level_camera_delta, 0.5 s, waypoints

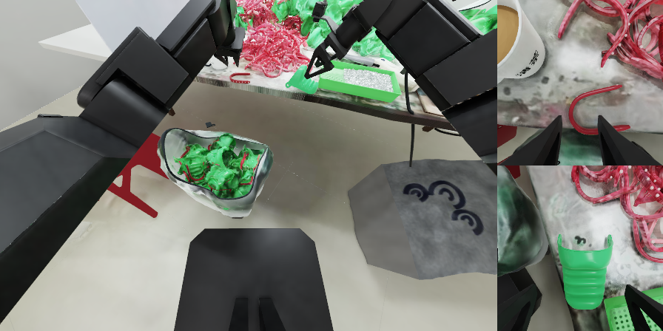R 207 223 486, -40 88 25, 56 2 83, 88. L -55 236 552, 10 89 44, 98 -1 -20, 35. Base. Camera 290, 1 86 51, 100 -1 0

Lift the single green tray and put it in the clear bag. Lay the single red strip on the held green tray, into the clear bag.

R500510501500500500501 L498520499499499501501 B500500500
